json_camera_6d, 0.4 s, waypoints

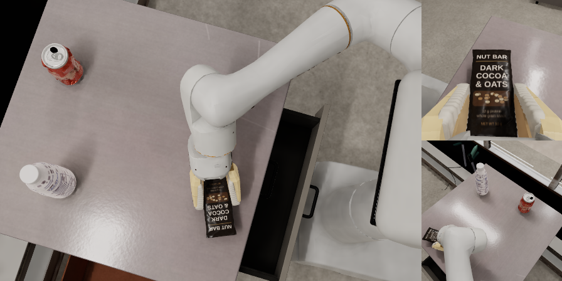R 13 128 1014, 9 79 60, -99 12 -2, 57. Camera 1067, 0 -17 -99
{"arm": {"position": [0.013, 0.128, 1.014], "rotation": [0.088, 0.597, -0.797, -0.992, 0.123, -0.018], "gripper": 0.057}}

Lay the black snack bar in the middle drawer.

{"arm": {"position": [0.015, 0.127, 1.011], "rotation": [0.087, 0.597, -0.798, -0.993, 0.119, -0.020], "gripper": 0.048}}
